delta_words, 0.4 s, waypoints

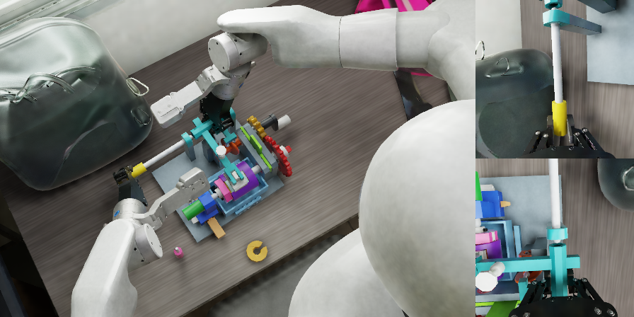R -55 1101 445, -22 96 -15, -56 0 83, 20. L -207 1100 336, -15 70 70, 40 69 -60, 17. Camera 1220, 0 95 32, 100 0 0

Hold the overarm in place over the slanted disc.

R right 0 close 20 L right 10 away 6 tipaway 0 close 17
